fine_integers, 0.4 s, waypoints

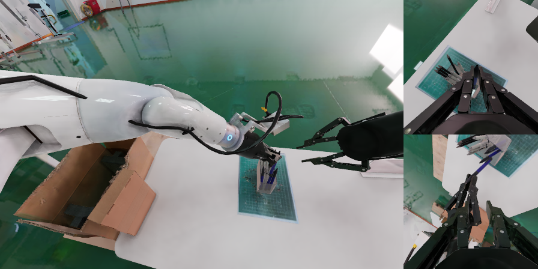R 496 -142 332, 15 60 -79, -80 -39 -45, 31. L 534 -94 245, 34 -60 -72, -82 -57 9, 9. Camera 215 21 707, 61 26 -75, 25 -96 -12
49582,-14215,33153,-21830,11959,2131,3115,53429,-9367,24506,23099,-11537,8666,880

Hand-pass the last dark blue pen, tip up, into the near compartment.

49345,-14803,33735,-21843,11939,2110,3162,53978,-10111,24358,23773,-11006,8537,0
